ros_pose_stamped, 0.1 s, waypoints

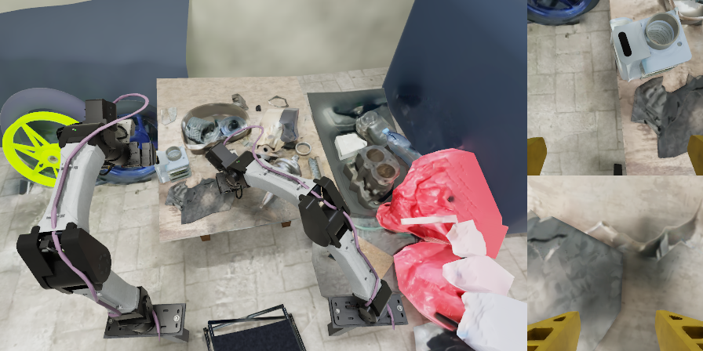R 399 72 74, 43 14 -89, 29 -96 -1, 48. L 385 344 234, 45 4 -89, 8 -100 0, 90. Camera -130 0 903, 56 -3 -83, -4 -100 1
right_pose: {position: {x: 0.3990, y: 0.0716, z: 0.0743}, orientation: {x: -0.962, y: -0.140, z: -0.229, w: 0.041}}
right_gripper: {position: 0.0477}
left_pose: {position: {x: 0.3847, y: 0.3437, z: 0.2345}, orientation: {x: -0.972, y: -0.040, z: -0.231, w: 0.009}}
left_gripper: {position: 0.0904}

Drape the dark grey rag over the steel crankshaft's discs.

right_pose: {position: {x: 0.3986, y: 0.0723, z: 0.0655}, orientation: {x: -0.964, y: -0.138, z: -0.228, w: 0.030}}
right_gripper: {position: 0.0475}
left_pose: {position: {x: 0.3846, y: 0.3433, z: 0.2342}, orientation: {x: -0.972, y: -0.042, z: -0.231, w: 0.010}}
left_gripper: {position: 0.0913}
